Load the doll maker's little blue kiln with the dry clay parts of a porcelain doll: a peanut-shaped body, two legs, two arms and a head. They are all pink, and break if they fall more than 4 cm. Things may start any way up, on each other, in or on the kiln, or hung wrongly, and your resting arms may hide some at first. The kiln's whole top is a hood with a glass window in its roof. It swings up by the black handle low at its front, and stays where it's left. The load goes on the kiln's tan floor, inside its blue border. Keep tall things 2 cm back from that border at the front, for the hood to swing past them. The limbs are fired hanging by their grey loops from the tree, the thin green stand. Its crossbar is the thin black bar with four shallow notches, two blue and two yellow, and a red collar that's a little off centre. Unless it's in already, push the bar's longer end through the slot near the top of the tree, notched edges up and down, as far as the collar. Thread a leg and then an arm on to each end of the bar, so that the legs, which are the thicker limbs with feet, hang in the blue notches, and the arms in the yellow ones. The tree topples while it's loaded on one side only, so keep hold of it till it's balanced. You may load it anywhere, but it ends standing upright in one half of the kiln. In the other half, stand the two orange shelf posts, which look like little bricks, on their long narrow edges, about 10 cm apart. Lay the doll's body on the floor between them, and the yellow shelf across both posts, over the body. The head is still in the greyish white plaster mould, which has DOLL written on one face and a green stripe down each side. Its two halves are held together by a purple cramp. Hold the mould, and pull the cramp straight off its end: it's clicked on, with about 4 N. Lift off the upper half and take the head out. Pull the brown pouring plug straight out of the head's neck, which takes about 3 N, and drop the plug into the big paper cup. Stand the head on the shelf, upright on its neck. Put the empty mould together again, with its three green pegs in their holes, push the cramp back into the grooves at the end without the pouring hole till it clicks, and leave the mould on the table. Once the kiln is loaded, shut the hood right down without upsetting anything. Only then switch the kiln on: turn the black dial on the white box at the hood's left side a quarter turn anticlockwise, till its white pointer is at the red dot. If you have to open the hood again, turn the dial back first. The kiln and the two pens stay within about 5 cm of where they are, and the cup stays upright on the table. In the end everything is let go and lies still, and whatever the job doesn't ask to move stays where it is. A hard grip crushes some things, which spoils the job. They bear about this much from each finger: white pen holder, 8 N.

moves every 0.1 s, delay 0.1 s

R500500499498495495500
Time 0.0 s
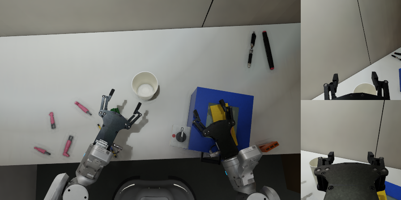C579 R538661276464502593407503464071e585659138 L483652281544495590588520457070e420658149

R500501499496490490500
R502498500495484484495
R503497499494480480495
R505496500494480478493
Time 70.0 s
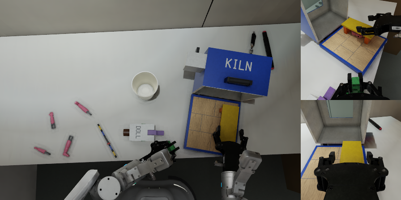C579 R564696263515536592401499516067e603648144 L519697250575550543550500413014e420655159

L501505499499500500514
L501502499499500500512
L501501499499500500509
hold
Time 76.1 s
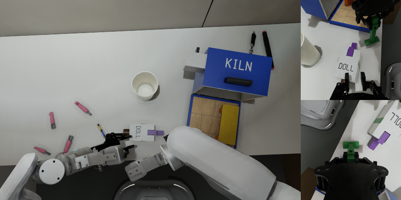C579 R515690248494600500551503414013e582596205 L479694251568570524518516403023e397638166

R501484505501498525490 L477503489507523521494
R498481504501497531490 L481505491507523522500
R500479506500498533490 L486505495507522522500
R499478508500498533490 L490506496507522521500
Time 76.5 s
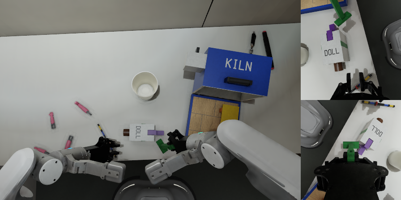C579 R513682250453588499550525417013e596598198 L469697247547587512478525406017e394630173

R500477515501498533490 L495507498507523521500
R499475519501498533490 L497508498506523521500e510482528
R497473526500498531490 L498507498506523521500e511480529
R495472532500498530490 L495508499507523522500
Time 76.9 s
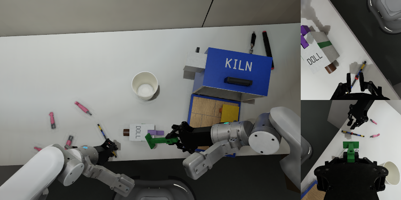C579 R512670257417556496536547420013e600607194 L467701246520597509441520422017e398625183

R493477531500499524490 L498508498506522520500
R495484527500500517490 L499508498505522519500
R496491515500500508490 L499506498504516515500e512481521
R498499506 L500505498503511510500e509478518
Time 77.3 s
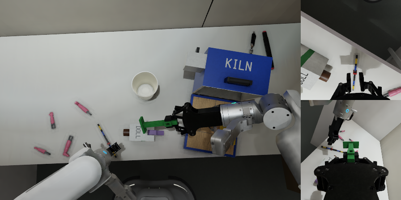C579 R509662267406532494524555420013e590614198 L466704244497599513417505444017e403620191

L497501502502506505500
hold
hold
hold
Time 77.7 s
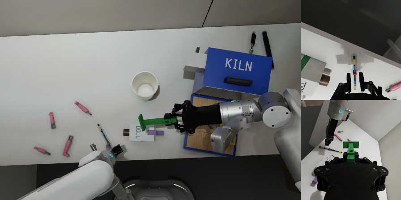C579 R509662267406532494524555420014e589615198 L465705245493599515414502448017e405617194

hold
L500507501
L499513502500500501500
L497522501499500502500
L498526502498500502500e512497509
L497522501e511493510
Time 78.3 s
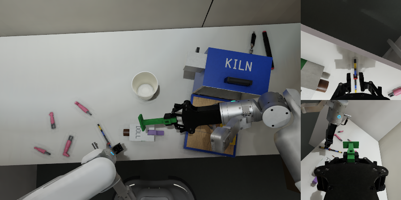C579 R509662267406532494524555420014e589615198 L465713245493599513414501448017e407617195

L496512504
L498506502500500501483
L500502500499500500483
L500501499500500500492
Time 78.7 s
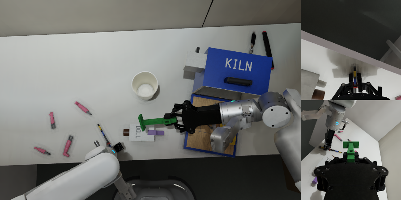C579 R509662267406532494524555420014e589615198 L464715247491599514414499448004e409616197

hold
hold
hold
L502486498499500497496
L503470496499499494496
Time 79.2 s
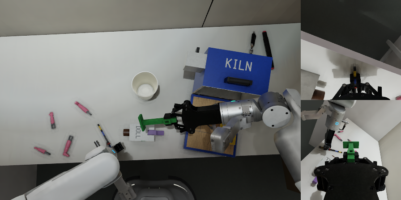C579 R509662267406532494524555420014e589615198 L464714245492599512414500448004e406615195

L509457492498497483496
L516454485496496473496e458478475
L514453483496494470496e457481468
L513453483497494471496
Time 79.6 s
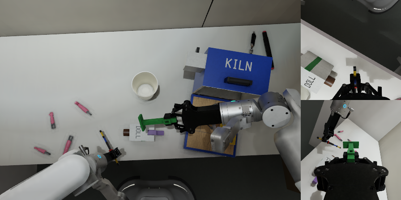C579 R509662267406532494524555420014e589615198 L470696239526596507422525442004e394609187

L514454483496495471496
L515456482496495470496
L516456488496494470496
L518457491495494471496
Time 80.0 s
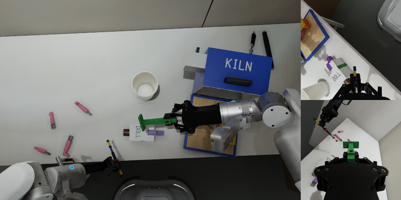C579 R509662267406532494524555420014e589615198 L478677232565576506445552435004e383606174

L521456499495494471496
L522457503495495471496
L523458510496495471496
L525458515495494471496
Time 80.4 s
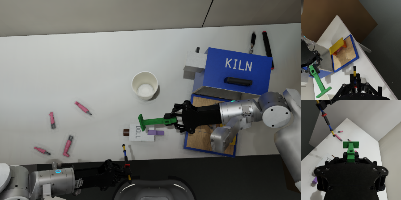C579 R509662267406532494524555420014e589615198 L488658234591541508477565428004e381608169

L528458517495495470496
L528457517495495470496
L528460517495495471496
L528461518495495472496e523532512
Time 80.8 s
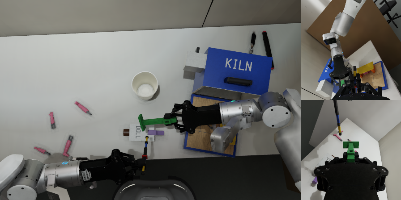C579 R509662267406532494524555420014e589615198 L499639241599498514512562423004e386616173

L521484517497497482496e522529511
L513504516499499491496
L505507511
L502502504
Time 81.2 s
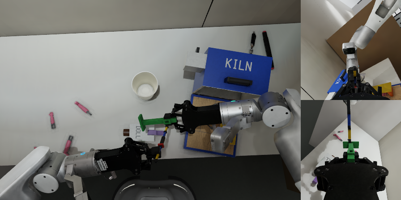C579 R509662267406532494524555420014e589615198 L505636247597481517525557422004e392624177

hold
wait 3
L500504502500499501496
L499508504500498501496
L499506503
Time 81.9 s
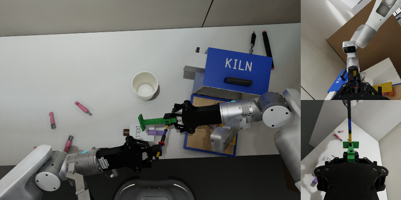C579 R509662267406532494524555420014e589615198 L505638248597482518525557422004e393625178

L500502501
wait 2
L500500501
L499502502
L500503503
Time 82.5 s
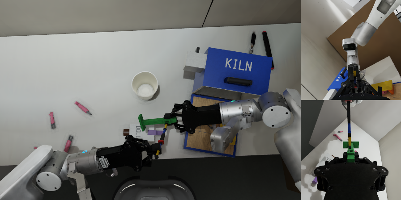C579 R509662267406532494524555420014e589615198 L505638248597482519526557422004e394625178

L501503503
L501504502
L501504502
L501505503
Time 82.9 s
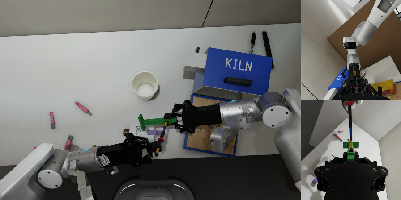C579 R509662267406532494524555420014e589615198 L505639250596482519526557422004e395626178

L501506503
L501506504
L501506504
L501506504
